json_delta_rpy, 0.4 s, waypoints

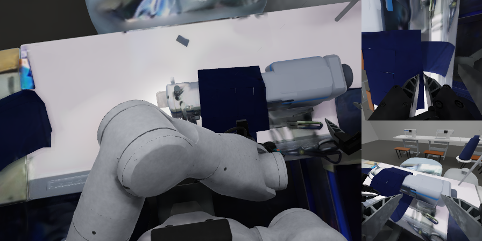R 246 -405 337, 75 30 -60, 35 -94 -2, 82. L 240 -164 203, 43 -4 -90, -90 0 -43, 9. Camera 148 3 1108, 18 -3 -98, -14 -99 0

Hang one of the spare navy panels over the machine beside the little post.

{"left": {"position": {"x": 5.0, "y": -0.5, "z": -18.9}, "rotation": {"roll": 0.0, "pitch": 0.1, "yaw": 0.1}, "grip": 0.00}}
